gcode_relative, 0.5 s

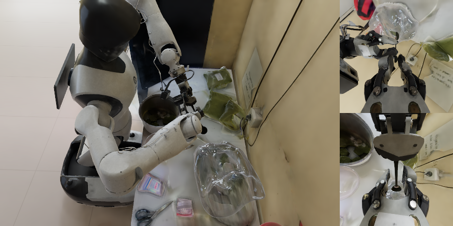R 422 -75 268, 21 77 -60, 87 14 48, 34. L 404 -40 300, 44 -63 -64, 21 77 -61, 8. Camera 311 -726 1147, -1 59 -81, 100 3 1

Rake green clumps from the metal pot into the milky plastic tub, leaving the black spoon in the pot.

T1 G91 G1 X0.4 Y1.9 Z-1.4 A0.3 B0.4 C-0.4 S0.0
T2 G91 G1 X0.0 Y0.0 Z0.0 A0.0 B0.0 C0.0 S0.0
